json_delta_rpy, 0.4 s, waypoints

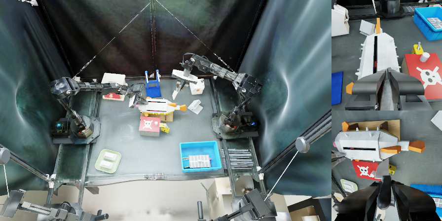R 121 -139 264, -20 32 -93, -19 -94 -28, 13. L 112 56 144, -14 -83 -54, -99 17 1, 0. Camera -690 -14 1340, 53 -3 -85, -4 -100 1

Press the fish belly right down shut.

{"right": {"position": {"x": -3.2, "y": 2.5, "z": 1.6}, "rotation": {"roll": 0.6, "pitch": 0.0, "yaw": 0.4}, "grip": 0.00}, "left": {"position": {"x": -2.1, "y": 0.0, "z": -0.3}, "rotation": {"roll": 0.0, "pitch": 0.1, "yaw": -0.2}}}
